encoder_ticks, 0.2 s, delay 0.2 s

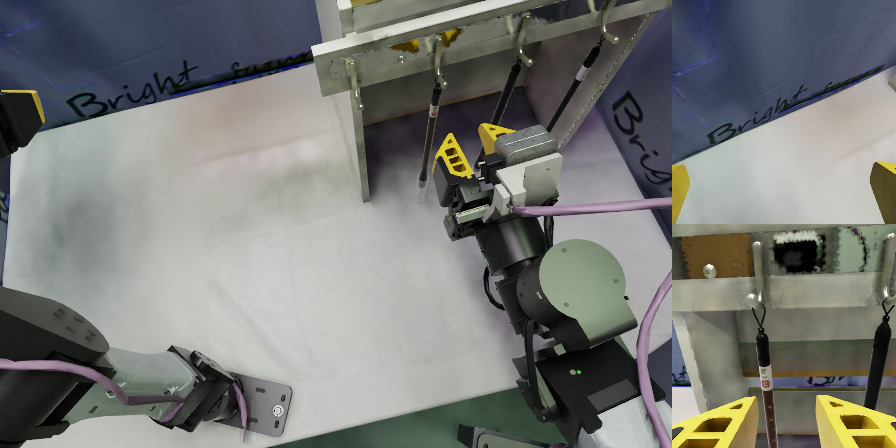R joints 35 57 30 29 7 0, 306 -39 286, 88 47 4, 47 -88 -1, 30. L joints 63 91 93 -60 49 49, 277 498 292, 83 -4 -56, -3 -100 3, 94. Camera 55 -4 713, 31 17 -94, 22 -97 -10
2448,2698,2391,2379,2126,2049,30,2768,3089,3112,1360,2609,2604,94

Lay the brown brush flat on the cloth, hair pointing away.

2515,2799,2420,2420,2232,2051,30,2768,3089,3112,1360,2609,2604,94
